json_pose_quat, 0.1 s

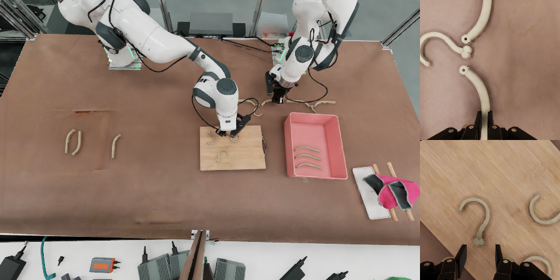R 495 114 54, 8 10 -99, 75 -66 0, 41. L 288 389 27, -4 -1 -100, -100 -1 4, 11. Camera 839 27 932, -32 0 -95, -1 100 0
{"right": {"position": [0.495, 0.114, 0.054], "rotation": [0.029, -0.910, -0.410, -0.059], "gripper": 0.041}, "left": {"position": [0.288, 0.389, 0.027], "rotation": [0.015, 0.711, -0.703, -0.010], "gripper": 0.011}}

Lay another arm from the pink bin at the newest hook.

{"right": {"position": [0.497, 0.122, 0.044], "rotation": [0.028, -0.912, -0.405, -0.062]}, "left": {"position": [0.285, 0.384, 0.026], "rotation": [0.014, 0.712, -0.702, -0.012], "gripper": 0.000}}
